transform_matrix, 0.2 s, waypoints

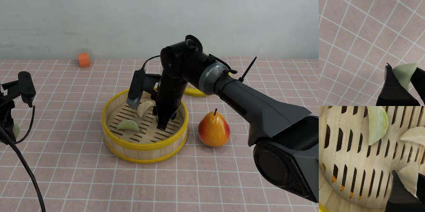R 490 4 51, 26 16 -95, 95 -21 22, 22. L 406 348 82, 3 0 -100, -90 -44 -3, 31. Camera 5 12 532, 74 0 -68, -1 -100 -1
right matrix: 0.164 0.953 0.256 0.490 0.965 -0.209 0.158 0.004 0.204 0.221 -0.954 0.051; gripper: 0.022
left matrix: 0.436 -0.899 0.034 0.406 -0.900 -0.436 0.004 0.348 0.011 -0.033 -0.999 0.082; gripper: 0.031

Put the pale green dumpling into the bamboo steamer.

right matrix: 0.162 0.949 0.270 0.495 0.965 -0.209 0.159 0.008 0.208 0.234 -0.950 0.046; gripper: 0.049
left matrix: 0.437 -0.899 0.031 0.402 -0.900 -0.437 0.003 0.349 0.010 -0.029 -1.000 0.088; gripper: 0.025
